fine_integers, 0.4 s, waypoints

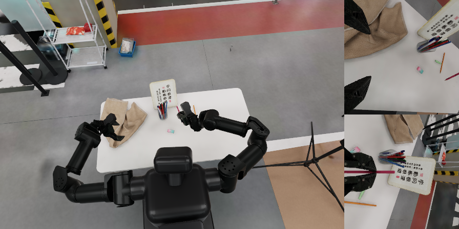R 515 -88 210, 68 28 -68, 41 -91 4, 6. L 445 312 169, 22 -53 -82, -93 -38 0, 95. Camera -156 10 1437, 48 -3 -88, -11 -99 -2
51491,-8850,20996,-26961,-5933,-11921,558,44535,31222,16859,22524,-15140,7158,9460

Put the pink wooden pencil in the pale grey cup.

58164,1649,23888,-22684,-4710,-17384,0,44544,31210,16869,22521,-15149,7165,9460
